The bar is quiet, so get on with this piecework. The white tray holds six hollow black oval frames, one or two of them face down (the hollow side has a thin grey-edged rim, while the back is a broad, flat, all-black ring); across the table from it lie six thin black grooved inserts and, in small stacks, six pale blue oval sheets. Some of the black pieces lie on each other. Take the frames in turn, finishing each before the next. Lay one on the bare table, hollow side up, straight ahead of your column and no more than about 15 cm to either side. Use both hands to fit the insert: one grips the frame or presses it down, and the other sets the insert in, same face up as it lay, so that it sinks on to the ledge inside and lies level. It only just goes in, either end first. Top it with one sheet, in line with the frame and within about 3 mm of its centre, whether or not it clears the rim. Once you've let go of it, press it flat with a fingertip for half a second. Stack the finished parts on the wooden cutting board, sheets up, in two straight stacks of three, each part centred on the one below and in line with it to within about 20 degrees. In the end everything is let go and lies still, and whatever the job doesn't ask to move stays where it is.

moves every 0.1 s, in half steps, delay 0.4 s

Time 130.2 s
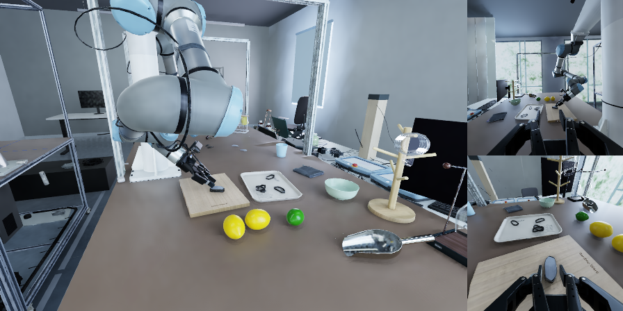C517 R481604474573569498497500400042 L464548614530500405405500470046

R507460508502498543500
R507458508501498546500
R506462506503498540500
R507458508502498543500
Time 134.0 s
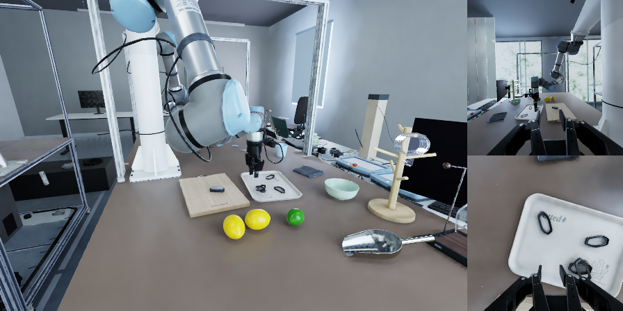C517 R529609508500600499548499412042 L464548614530500405405500470046

R540492528500490500500
R521496516
R510496508
R505498504
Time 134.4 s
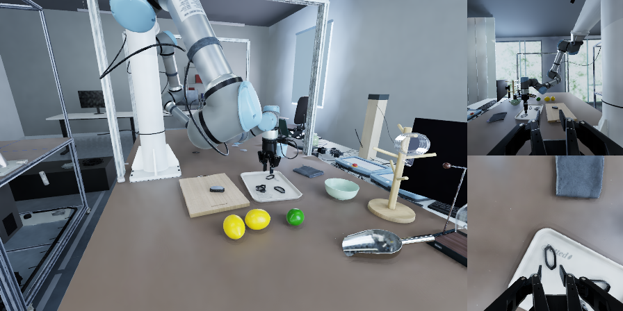C517 R547609520500600500562500422042 L464548614530500405405500470046

hold
hold
hold
hold
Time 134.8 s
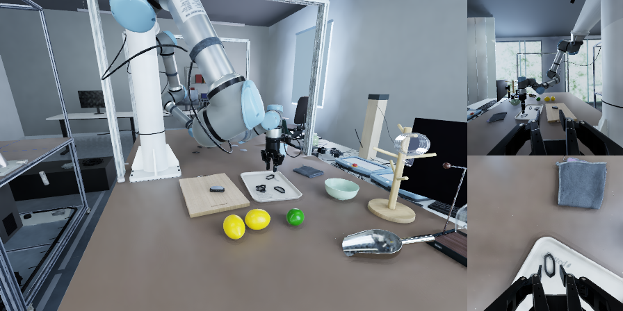C517 R551609522500600500565500424042 L464548614530500405405500470046

hold
R500512500
R503524501
R504532502
R502538503
R502538503
R500534504
R499530503
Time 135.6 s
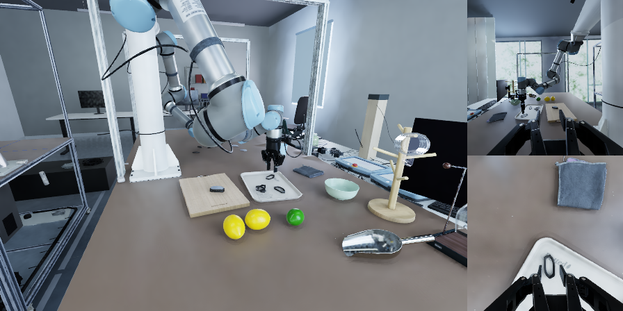C517 R551609522500600500565500424042 L464548614530500405405500470046

R499524503
R498518501
R497514502
R497510502
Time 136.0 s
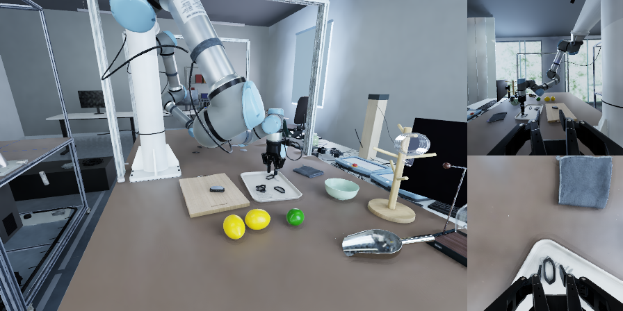C517 R552613522500600500565500424042 L464548614530500405405500470046

R497508502
R497504502502500499460
R497504502502500499460
R497502502500500500460
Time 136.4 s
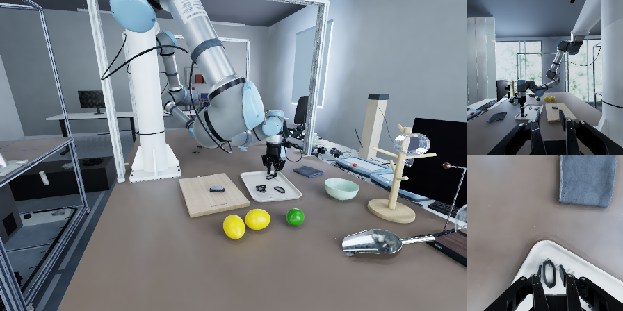C517 R552616522500600500565500424042 L464548614530500405405500470046

R497504499
R497504499500500500470
R497502499500500500470
R497490499500500500470
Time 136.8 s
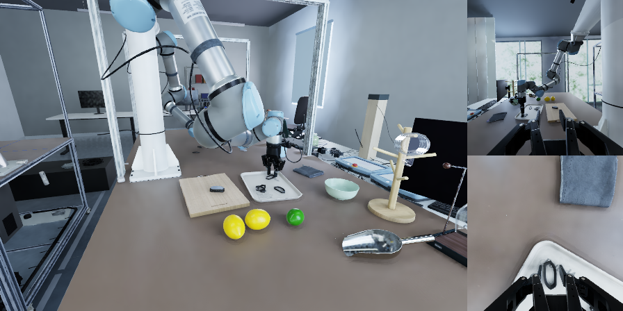C517 R552616523500600500565500424030 L464548614530500405405500470046

R496478500
R496466500
R497456502
R498452501
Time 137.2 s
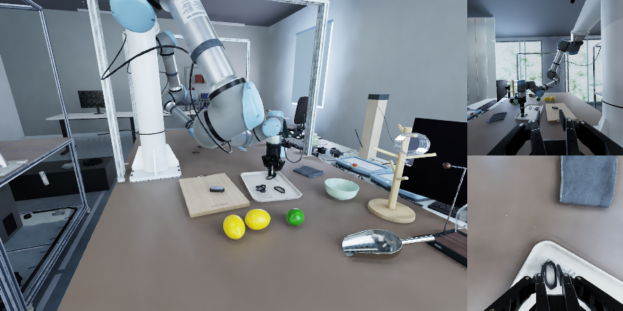C517 R552616523500600500565500424030 L464548614530500405405500470046

R500462500
R500474500
R502484499
R502490499
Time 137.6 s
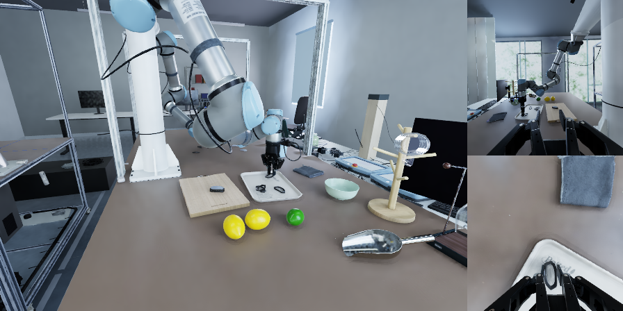C517 R551612523500600500565500424030 L464548614530500405405500470046

R503494501
hold
hold
hold
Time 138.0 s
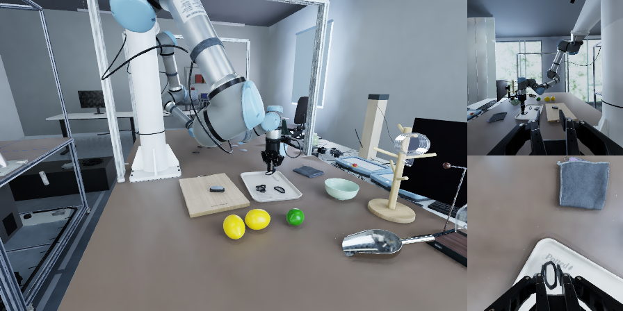C517 R551609523500600500565500424030 L464548614530500405405500470046

hold
R500502504
R496502514504494500490
R492500530510490497490
R485496549518482494490
R475494571524476493490
R464488589532470491490
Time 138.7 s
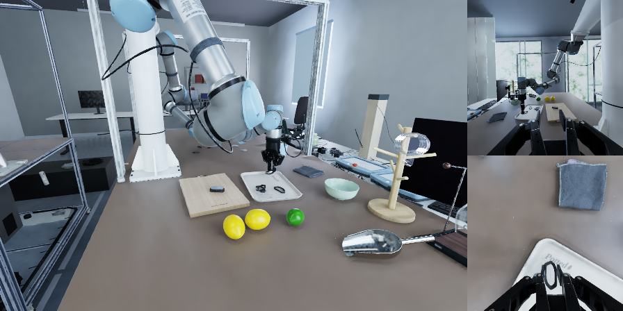C517 R551609523500600500565500424030 L464548614530500405405500470046

R454482606538464486490
R443472620545460485490
R430460632551456484490
R416448641557452482490
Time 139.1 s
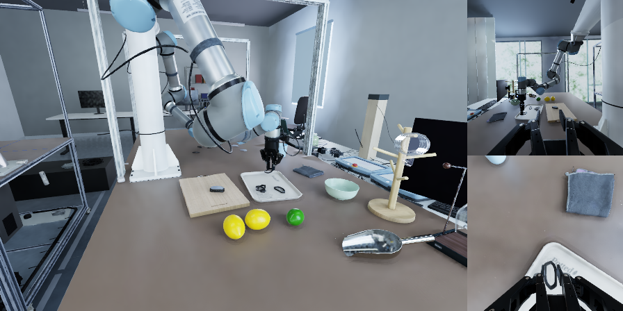C517 R550608530502600508570504429030 L464548614530500405405500470046

R402434644563450481490
R387420643568448481490
R374404637572448480490
R364390627575448481490
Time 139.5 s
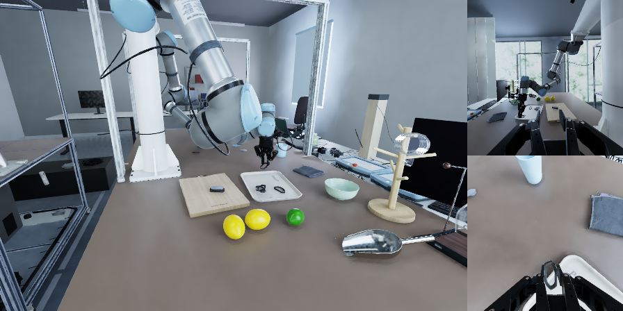C517 R543605545505596528582512444030 L464548614530500405405500470046

R354378614578448482490
R346366598579450481490
R342358579580452483490
R340350560581454484490
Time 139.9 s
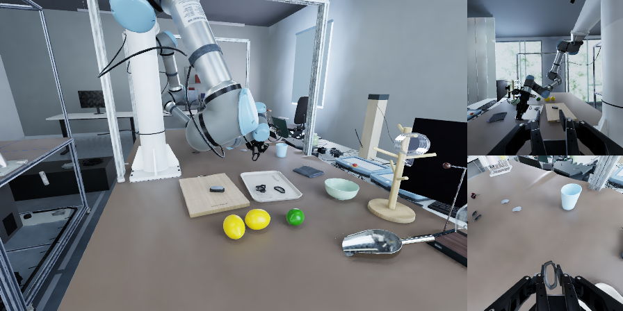C517 R532596560504586552592517464030 L464548614530500405405500470046

R344348539580458485490
R349348520579460488490
R358352503576464490490
R367360488572468492490
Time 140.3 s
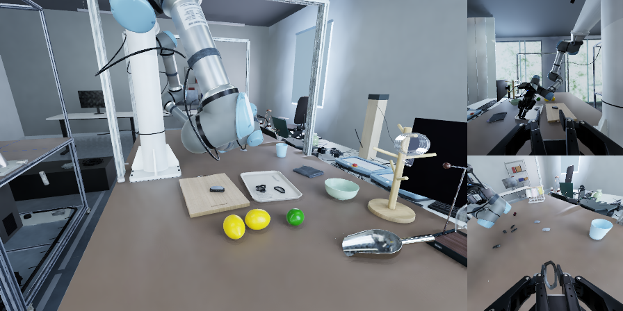C517 R512579574495561579598517493030 L464548614530500405405500470046

R379370476566472493490
R393382468560476495490
R408396462552480497490
R424412462546482499490
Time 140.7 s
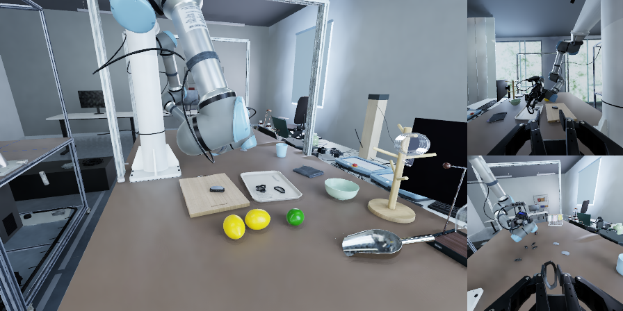C517 R497563577485537592599511512030 L464548614530500405405500470046

R440430466537486499490
R456450473526490501490
R471470482516494500490
R484484489509498499490
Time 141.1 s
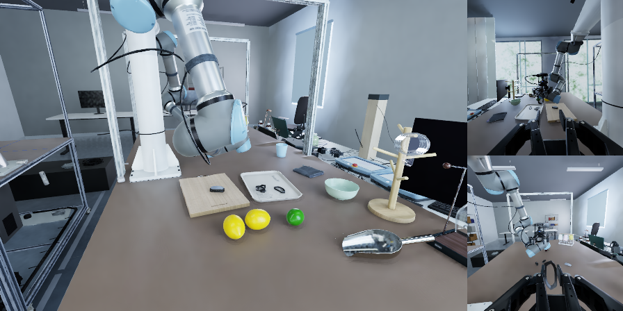C517 R483548574475513596597504524030 L464548614530500405405500470046

R490492494
R493496497
R496498498
R496498498
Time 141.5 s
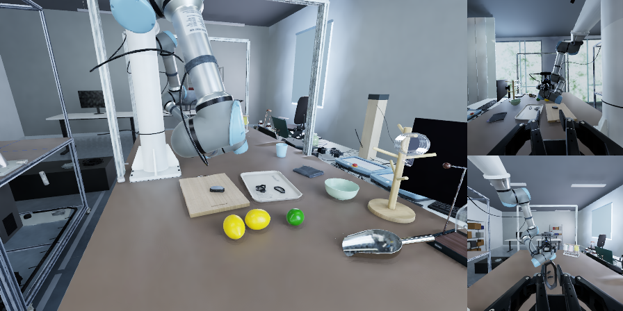C517 R478541571471501596596501529030 L464548614530500405405500470046

hold
L515504459
L548504365
L575502270
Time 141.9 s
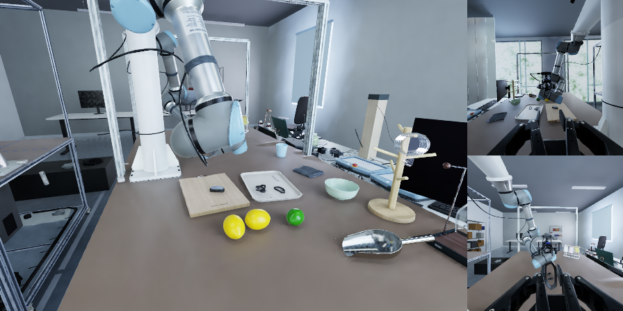C517 R477541570471500596596500529030 L464548614530500405405500470046

L567502288
L560498292
L538496356
L522498408
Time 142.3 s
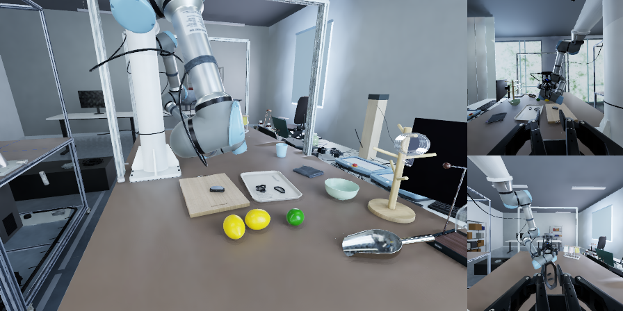C517 R477540570471500596596500529030 L466548609530500405405500470046

L512498449
L505500474
L502500487
L501500495
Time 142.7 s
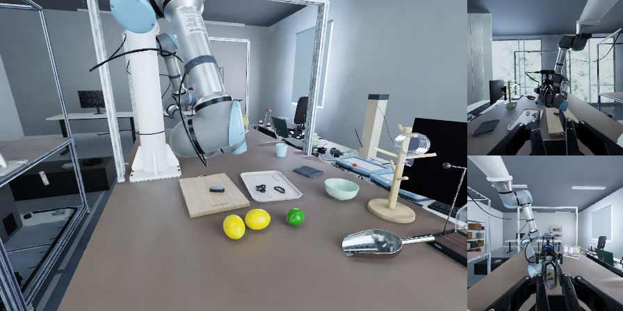C517 R477541570471500596596500529030 L474548583530500405405500470046

hold
hold
hold
hold
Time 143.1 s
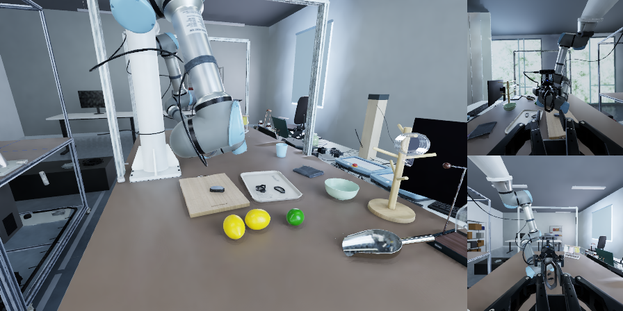C517 R477541570471500596596500529030 L475548580530500405405500470046

L500500493
L504502486
L506502478
L506502475
L506502475498500501500
L506502475
L506502478
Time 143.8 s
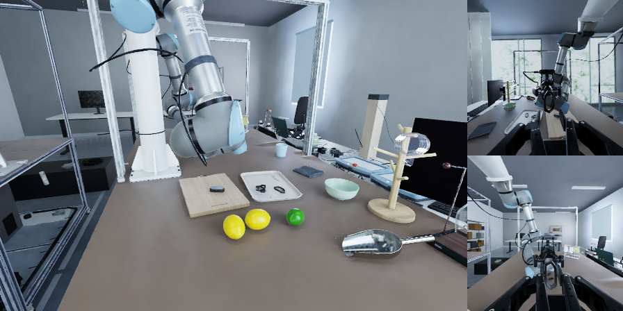C517 R477541570471500596596500529030 L475548579530500405405500470046

L503502482
L504502484
L504500484
L504500486
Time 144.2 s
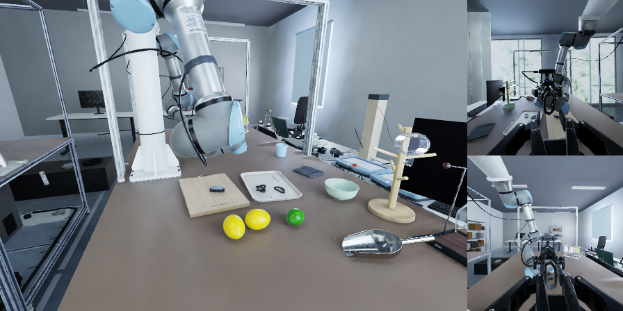C517 R477541570471500596596500529030 L476548576530500405405499470046

L504500486
L505500488
L503500489
L503500489
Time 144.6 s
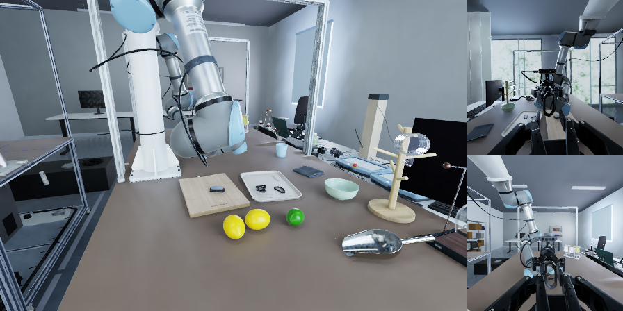C517 R477541570471500596596500529030 L476549574530500405405499470046

L504500491
L504500491
L502500492
L502500492
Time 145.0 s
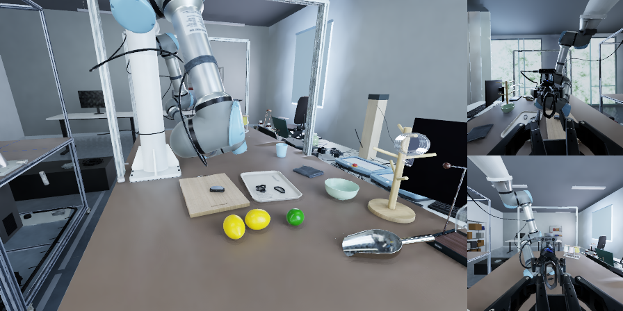C517 R477541570471500596596500529030 L477549572530500405405499470046

L502500492
L502500492
L502500492
L502500492
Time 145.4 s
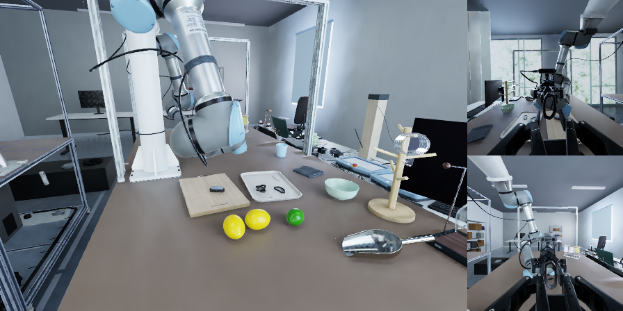C517 R477541570471500596596500529030 L477549571530500405405499470046

L502500492
L502500492
L501500495
L502500496500500500460
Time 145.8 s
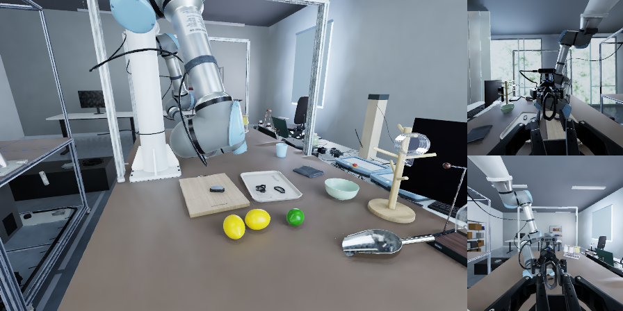C517 R477541570471500596596500529030 L477549570530500405405499470046

L501500497500500500460
L502500499500500500460
hold
L500500500500500500468
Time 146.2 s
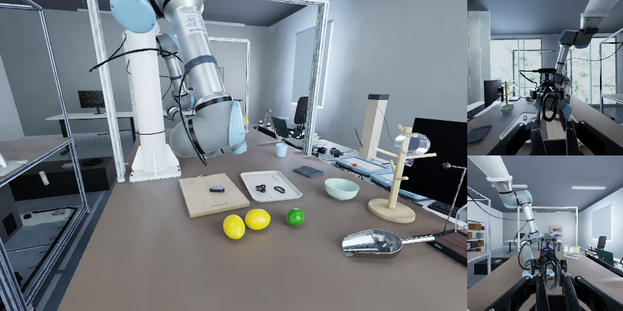C517 R477541570471500596596500529030 L478549570530500405405499470046

L500498500500500500469
L500498500500500500469
L500498500500500500469
hold
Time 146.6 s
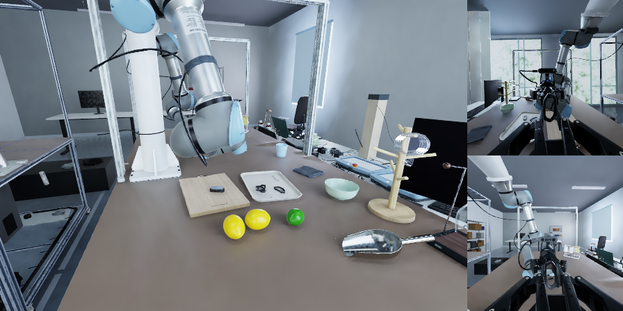C517 R477541570471500596596500529030 L478549570530500405405499470031

hold
R500500500500498500514
R500500500500498500512
R500500500500498500512
R501500502500500500512
R505500492500500500507 L496500509
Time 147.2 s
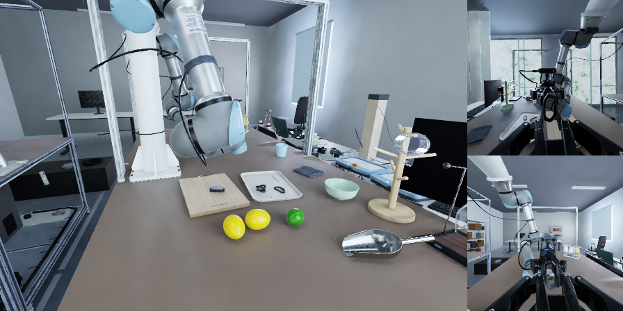C517 R477541570471500596596500529030 L478549569530500405405499470031

R507500484 L494500517
R509500476 L492500526
R509502472 L491500531
R508500470 L491500531
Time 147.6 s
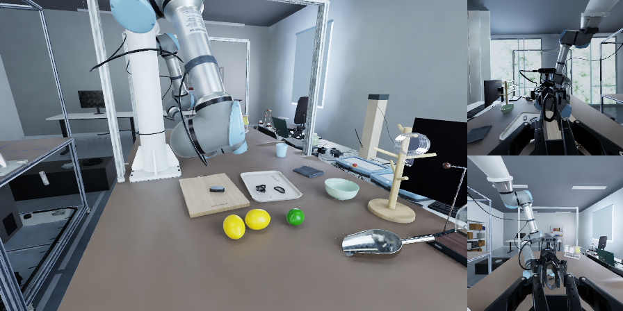C517 R477541570470500595595500530042 L478549569530500405405499470031

R509500472 L492500530
R506500475 L494500525
R507498477 L495500524
R507498480 L494500522
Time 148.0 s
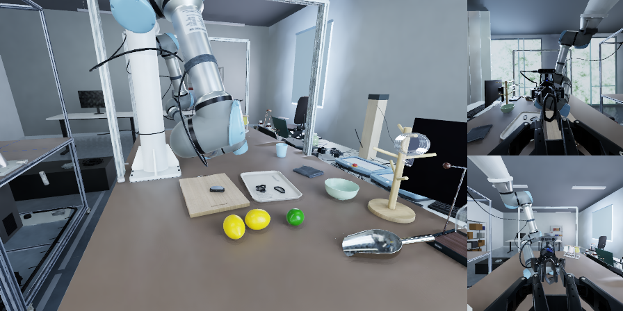C517 R478541568470500595595500530042 L477549572530500405405499470031

R505498481 L496500521
R506498483 L495500519
R504498484 L495500519
R505500485 L496498516
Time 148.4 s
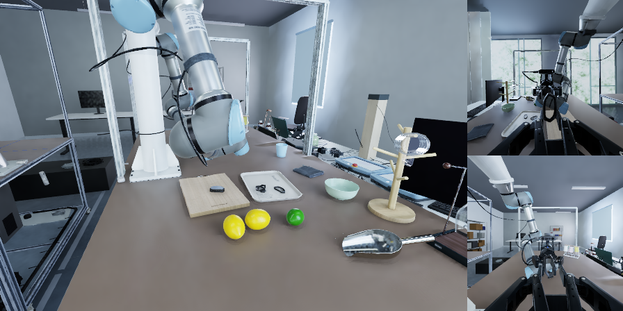C517 R479541565470500595595500530042 L476549575530500405405499470031

R504500486 L496498516
R504500486 L496498514
R503498489 L498500513
R503498489 L498500513
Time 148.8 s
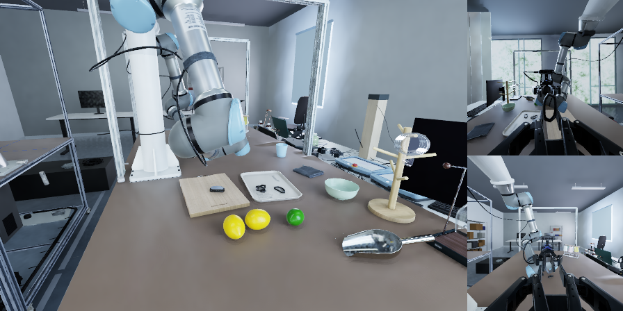C517 R479541563470500595595500530042 L475549576530500405405499470031

R503498489 L498500513
R503498489 L497500511
R501498490 L497500511
R502500492 L497500511
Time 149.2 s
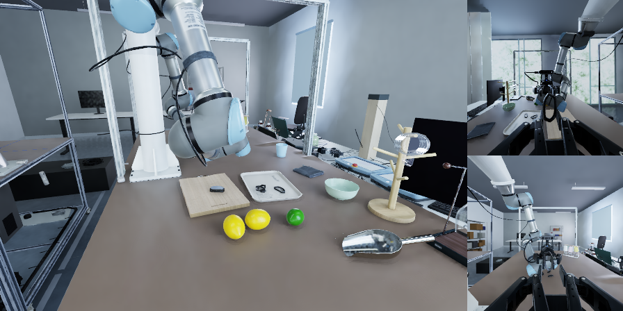C517 R480541562470500595595500530042 L475549578530500405405499470031

R502500492 L497500511
R502500492 L497500511
R504500491 L499500510
R503500489 L499498510
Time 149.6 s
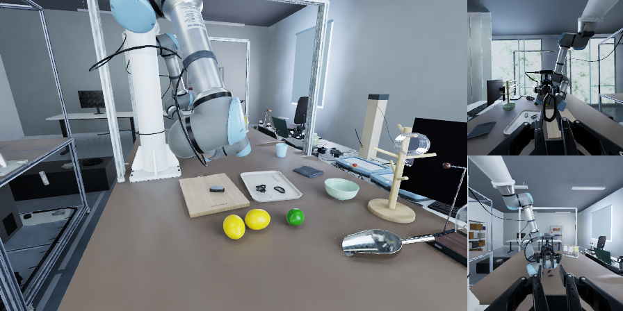C517 R480541561470500595595500530042 L474549579530500405405499470031

R502498492 L499498510
R500498493 L500498507
R500498496 L500500507
L500500504
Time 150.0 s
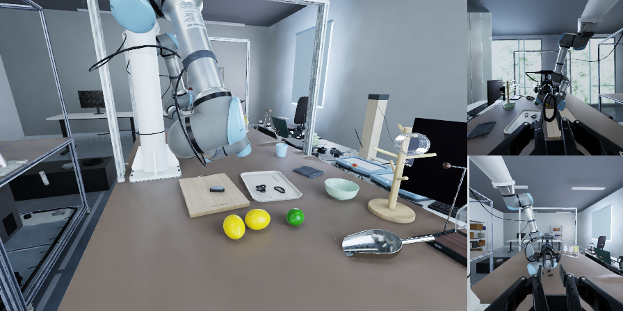C517 R480541560470500595595500530042 L474549580530500405405499470031

L500500504
hold
R501502502499502503500
R505510513495506508500
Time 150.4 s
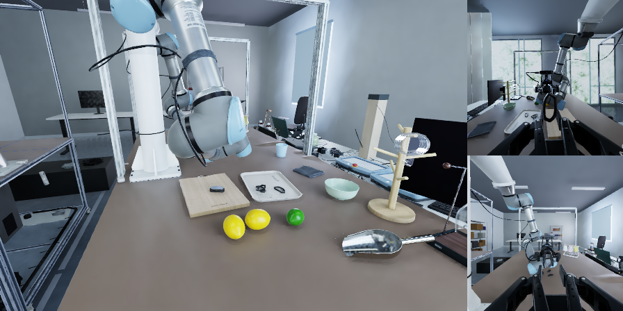C517 R480541559470500595595500530042 L474549581530500405405499470031

R511526531488514514500
R517546548479522524500
R523568566470532532500
R527594577462542541500
R531618584455550545500
R532644581450560548500
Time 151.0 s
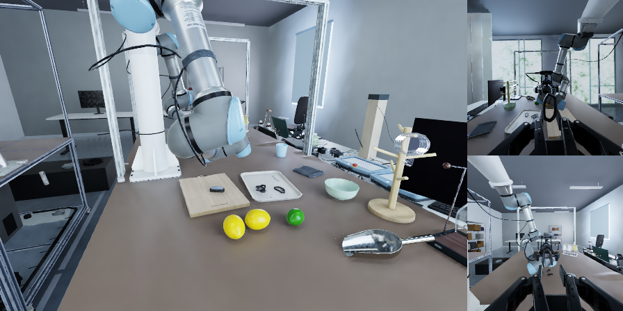C517 R481542561474502596596504526042 L474549581530500405405499470031

R529666573447566548500
R525682557442574544500
R520694537442578539500
R513698513441580530500
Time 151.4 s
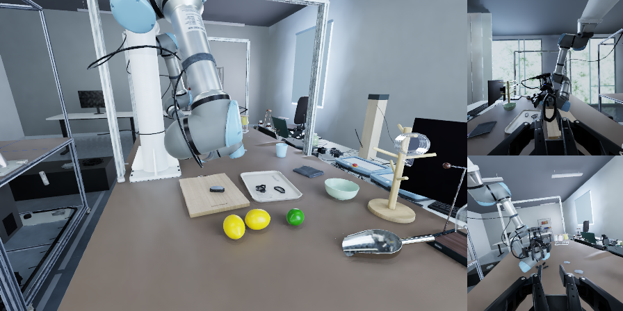C517 R485554570490515598597524506042 L474549581530500405405499470031

R503694489443582522500
R494682466444580512500
R486664448448576503500
R477642434454572493500
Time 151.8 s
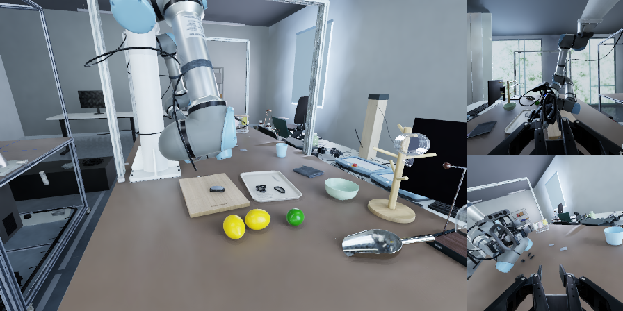C517 R489576577515538591587538470042 L474549581530500405405499470031

R471616427458564483500
R467590424463556478500
R463566426469548472500
R460544433474538469500
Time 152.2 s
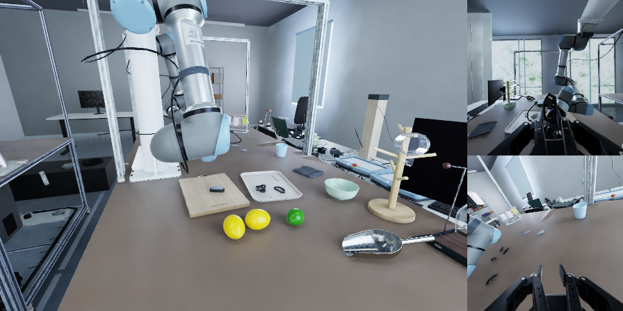C517 R489596574537557574572533439042 L474549581530500405405499470031

R461526442480530470500
R463512452484522472500
R468504466488516477500
R474500476492510482500
